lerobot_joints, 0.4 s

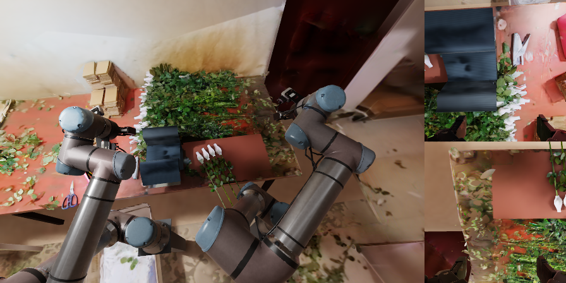R joints 44 -127 111 -95 -70 -42, 373 -367 436, 49 -1 -87, 0 100 -1, 87. L joints 71 -125 113 -102 -81 -14, 377 361 415, 45 1 -89, 3 100 2, 88. Camera -127 -3 1103, 52 -3 -85, -10 -100 -2
{"right_j1.pos": 44.2, "right_j2.pos": -127.0, "right_j3.pos": 110.7, "right_j4.pos": -94.7, "right_j5.pos": -69.9, "right_j6.pos": -41.9, "right_grip.pos": 99, "left_j1.pos": 71.0, "left_j2.pos": -125.4, "left_j3.pos": 113.0, "left_j4.pos": -102.3, "left_j5.pos": -81.0, "left_j6.pos": -14.4, "left_grip.pos": 100}

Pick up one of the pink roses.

{"right_j1.pos": 48.2, "right_j2.pos": -124.7, "right_j3.pos": 110.9, "right_j4.pos": -94.0, "right_j5.pos": -71.8, "right_j6.pos": -43.2, "right_grip.pos": 99, "left_j1.pos": 71.0, "left_j2.pos": -125.4, "left_j3.pos": 113.0, "left_j4.pos": -102.3, "left_j5.pos": -81.0, "left_j6.pos": -14.4, "left_grip.pos": 100}
